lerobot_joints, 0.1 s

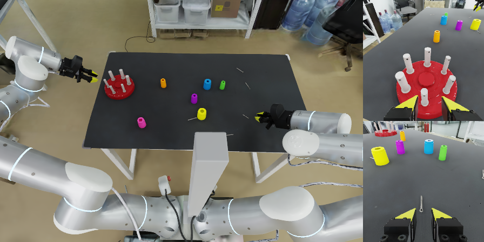R joints -37 -13 20 144 -21 96 -58, 479 -360 52, 48 61 -63, 78 -62 0, 19. L joints 51 -22 -27 88 7 27 103, 662 516 122, 18 -68 -71, -97 -26 0, 30. Camera -85 8 969, 50 3 -87, 4 -100 -1
{"right_j1.pos": -36.9, "right_j2.pos": -13.3, "right_j3.pos": 20.4, "right_j4.pos": 144.4, "right_j5.pos": -21.3, "right_j6.pos": 95.9, "right_j7.pos": -57.7, "right_grip.pos": 23, "left_j1.pos": 50.7, "left_j2.pos": -21.9, "left_j3.pos": -26.8, "left_j4.pos": 88.3, "left_j5.pos": 7.3, "left_j6.pos": 26.8, "left_j7.pos": 102.6, "left_grip.pos": 35}

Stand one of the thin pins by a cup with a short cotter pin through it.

{"right_j1.pos": -34.0, "right_j2.pos": -13.9, "right_j3.pos": 17.4, "right_j4.pos": 144.7, "right_j5.pos": -21.7, "right_j6.pos": 97.0, "right_j7.pos": -57.1, "right_grip.pos": 22, "left_j1.pos": 50.6, "left_j2.pos": -22.5, "left_j3.pos": -26.8, "left_j4.pos": 88.3, "left_j5.pos": 7.5, "left_j6.pos": 27.3, "left_j7.pos": 102.5, "left_grip.pos": 34}
